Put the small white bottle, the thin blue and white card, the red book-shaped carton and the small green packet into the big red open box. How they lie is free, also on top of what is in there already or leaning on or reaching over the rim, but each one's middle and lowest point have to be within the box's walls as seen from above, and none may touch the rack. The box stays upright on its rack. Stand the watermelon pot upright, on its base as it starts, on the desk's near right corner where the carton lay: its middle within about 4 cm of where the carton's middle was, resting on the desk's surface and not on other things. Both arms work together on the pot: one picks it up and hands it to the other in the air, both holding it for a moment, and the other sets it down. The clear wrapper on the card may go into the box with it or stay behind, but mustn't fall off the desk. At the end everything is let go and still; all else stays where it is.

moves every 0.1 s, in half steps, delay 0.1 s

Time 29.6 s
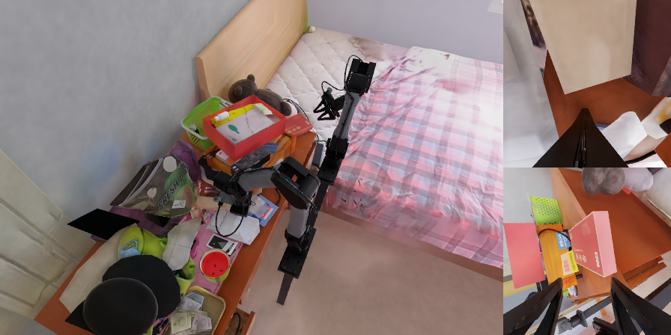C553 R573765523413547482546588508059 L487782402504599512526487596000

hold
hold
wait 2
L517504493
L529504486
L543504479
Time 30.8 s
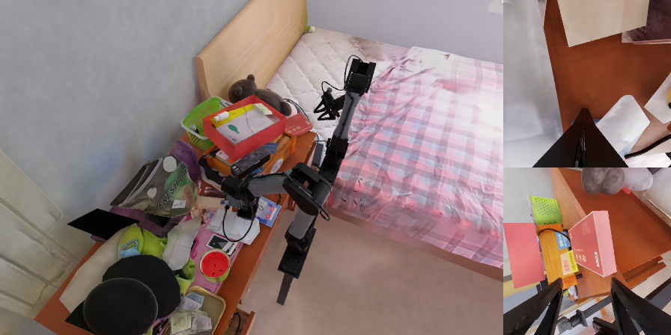C553 R573765523414547482546588508059 L495782399502599517526484595000

L562504467492498497500
L562504467491498495500
L547504473491498495500
L531504480492498497500
L511504491492500497500
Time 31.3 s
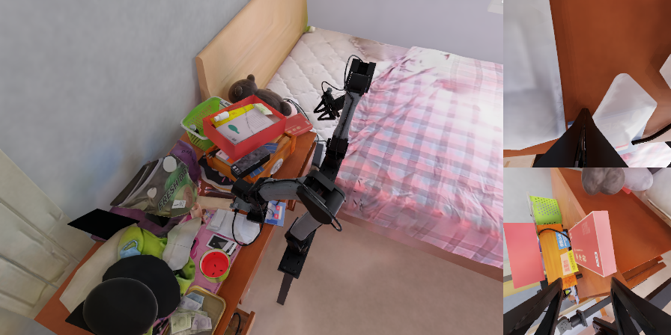C553 R573765523414547482546588508059 L503782396502599517526483595000

L503504497492500497500
L496492500497500503500
L491480504503500512500
L490452513507502523500
L488426523512506534500
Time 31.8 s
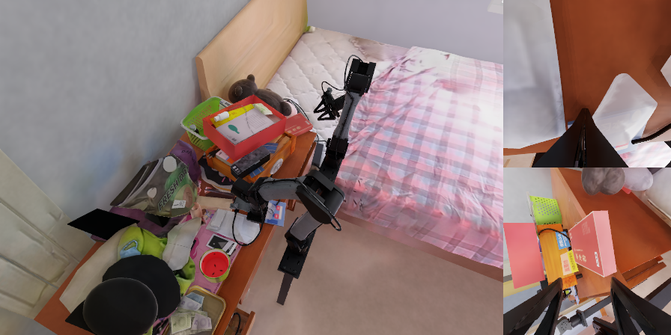C553 R573765523414547482546588508059 L503780397500598518527483595000

L517418525502508532500
L543422521489506524500
L552434515473516522500
L545444509466522527500
L539458501461536532514
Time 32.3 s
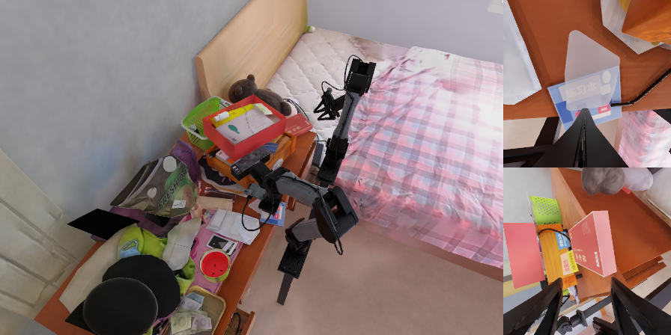C553 R573765523414547482546588508059 L517770400496600508546495589000

L538468497455548532507
L532474498454556535509
L529476501457560538505
L526478504461562542515
L525480507466562547511
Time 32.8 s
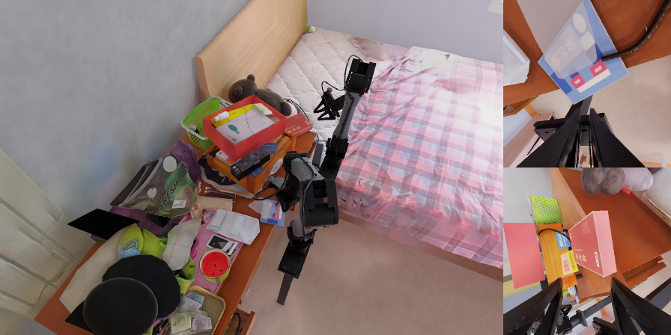C553 R573765523414547482546588508059 L530770396479594475578532554019

L519486514472558557516
L514492518480556567511
L497500525497546580511
L485506530513540588506
L481496532523524564500
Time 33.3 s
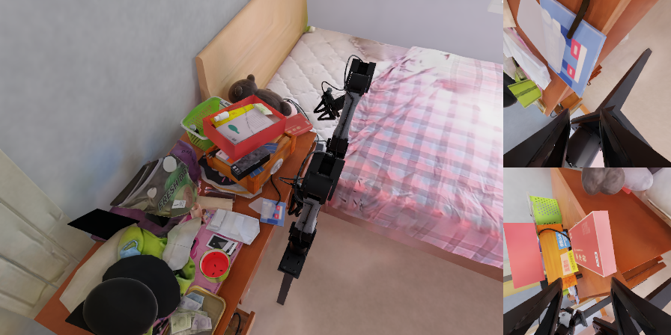C553 R573765523414547482546588508059 L536773394434569470570571509039

L482488529525514539500
L488482529525506518500
L492484523517506510500
L494486518512506508500
L496486517511508506500
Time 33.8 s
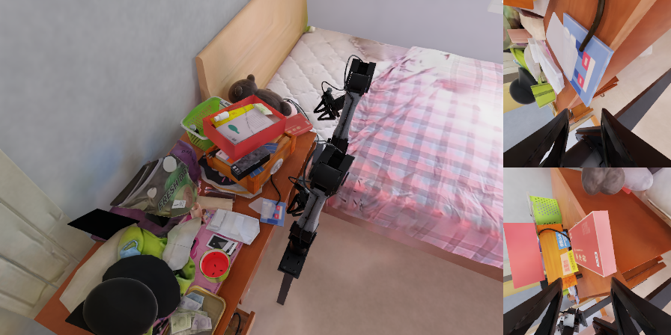C553 R573765523414547482546588508059 L534773396423560477559580512039

L497488514509506505500
L499490509505504502500
L500492506
L502496506
L503498503
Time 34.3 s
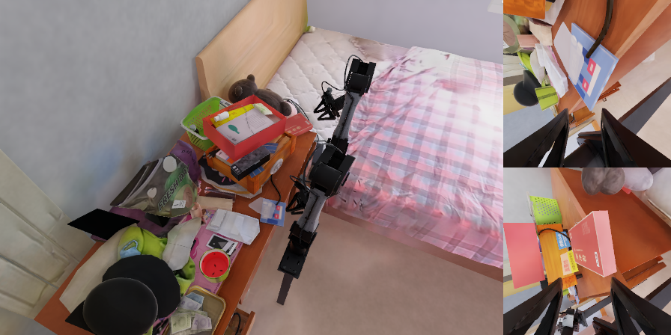C553 R573765523414547482546588508059 L533772397421558481557581513039

L503498503
hold
hold
hold
hold
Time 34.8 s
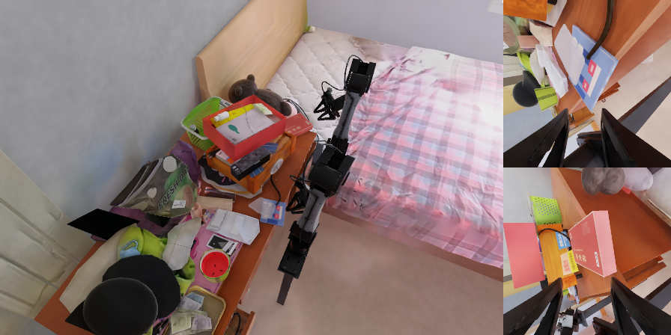C553 R573765523414547482546588508059 L533772398421559481557581513039

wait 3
R497526499498500516500 L496530495497500512500
R495552498495500530500 L490558491494500526500
R488568498496500541500 L472564486491500534500
R486566504502504545500 L457546481493498535500
R476540510510506533500 L447522481497500529495
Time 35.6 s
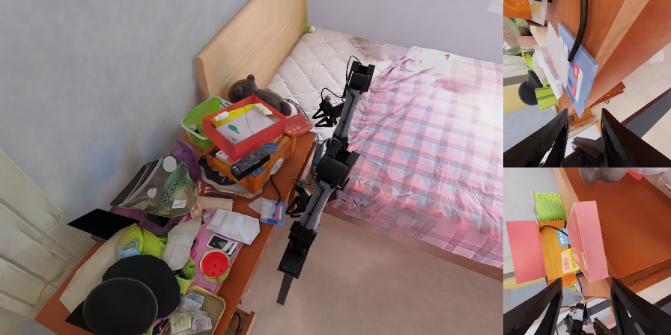C553 R571775520407528476529596497059 L532780397415548479547588509039

R468520516516506522500 L439512480498500527495
R459500517518506512500 L452504483498500520500
R449500508513504510500 L469500487497500514500
R447502503508504510500 L481500491499502509500
R447500503506504508500 L485502489499500507500
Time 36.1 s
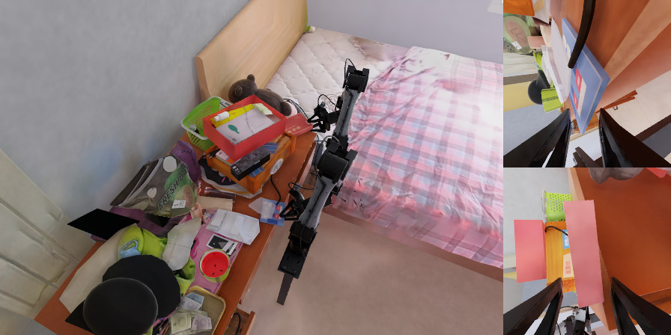C553 R563778519404519478519598500059 L526782396411541480540591509035

R464500507507506506500 L484502487499498507500
R480500509506506504500 L486504487498498505500
R490498508503504503500 L489502489498498505500
R494498507 L493502494
R494498507504502500460 L497500497499500503465
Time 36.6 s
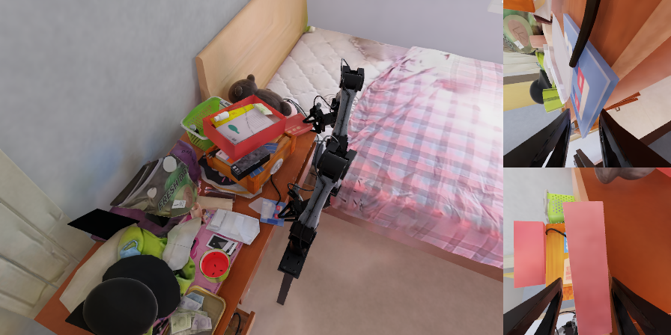C553 R560778519404517479517599501059 L525782395410538479537592509035

R494500507504502500460 L498500496498500501465
R495498504503500501479 L499502498500500500489
R496500502502500499490 L505510496500496496491
R499500503504498498491 L505510496500496496492
R501500502502498499491 L505510496500496496492
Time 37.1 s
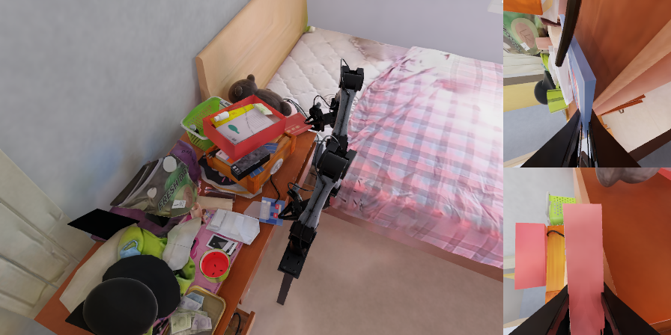C553 R559778520403516481516599501026 L524780395408535481534594508010

R501498502 L505508496500496494492
R503494501 L505504496500496494492
R505474507503504497490 L505484487500484494492
R507456512502510495490 L505462476501474493492
R510440518502514495490 L509458464507458486493
R514436522500518496493 L514470451514444477500
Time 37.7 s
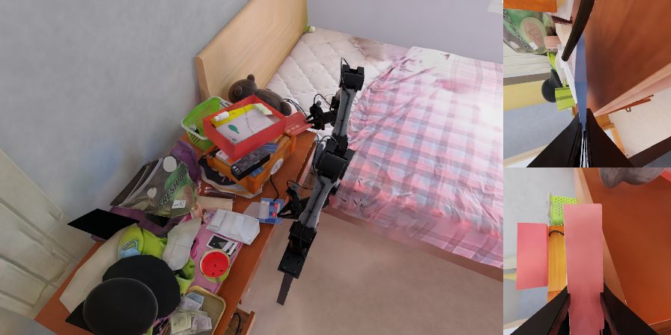C553 R559774521403519482518598504024 L522775393410534474533594509004

R514432522498522496493 L508472477514468466500
R515428524495526498493 L503474512515500459500
R511444521494522500490 L494472533512524456497
R509464516493518503490 L488474540505538456497
R507480510493514505504 L478474542500544459497
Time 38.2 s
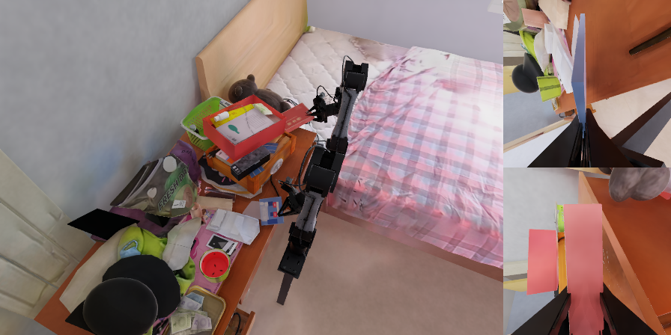C553 R560765523403523489523597505024 L522770393423557472551582525004

R506482508495512504500 L477476542496550460497
R506482508495512504500 L474476541493554462497
R507482510497512503500 L475476539491556463497
R506482508499510503500 L485484521485546474497
R502488506501506502500 L497490512484536487497
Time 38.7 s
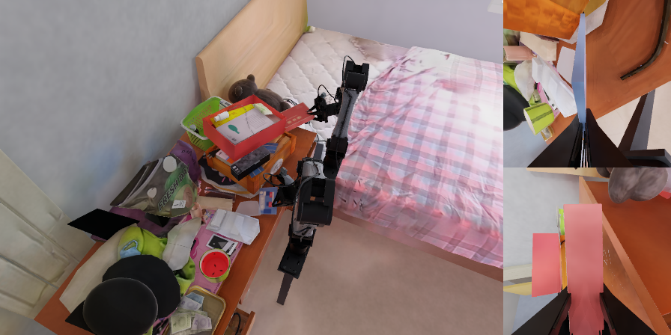C553 R561764524403522493522598501023 L516765401438578494577562515004

R501494502 L502496510490526496497
L502496506494516496497
L502496506497510497497
L503496503499508498497
L503496503
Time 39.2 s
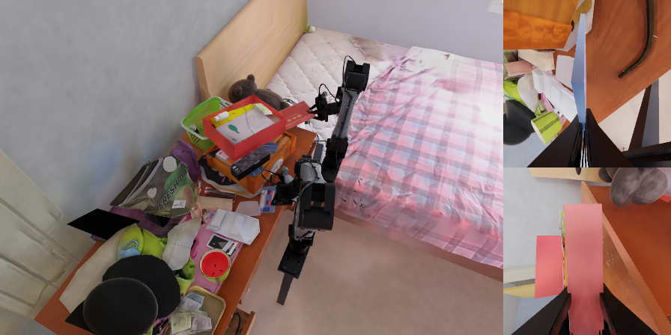C553 R561763524402521494521598501023 L516765402438578495578562504004

L503496503
hold
hold
hold
hold
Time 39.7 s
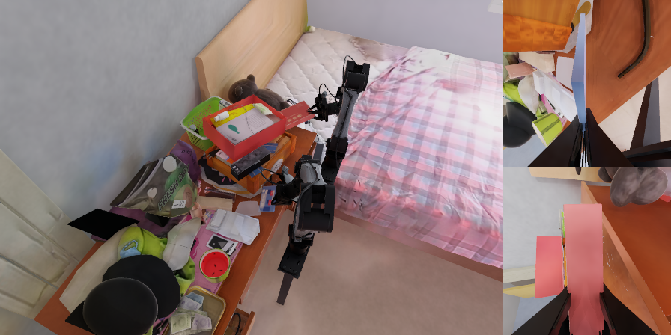C553 R561763524402521494521598500023 L516765402439579497579562503004

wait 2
L506468504484526498497
L509438507467554494497
L516400523465578493497
L519378535469592494497
L515364541482588499497
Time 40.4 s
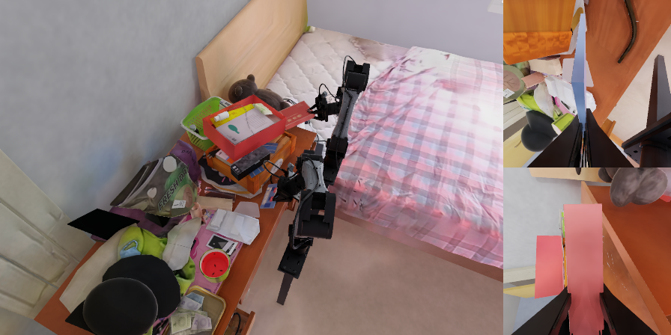C553 R561763524402521494521598500023 L518752403441580502577558471004

L511356545493582505497
L497354555509566516497
L486354560521554524497
L466360569528536536497
L453362579534520544497
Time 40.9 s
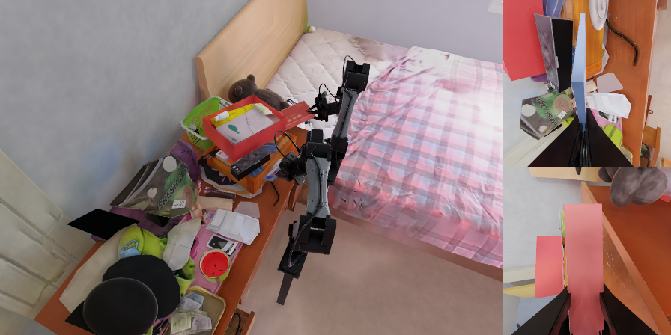C553 R561763524402521494521598501023 L519723415442573537556568453004

L433376583527502549497
L423388585523490549497
L413412591514484544497
L407436593506482539497
L402468598495486530497
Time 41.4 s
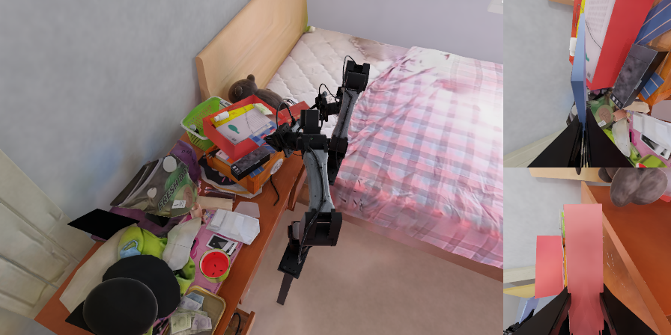C553 R561763524402521494521598501023 L504702436425544549536590475004

L402482598493490525497
L405514594487496516497
L410538595482504508497
L442560568485508506497
L470568543495510509497
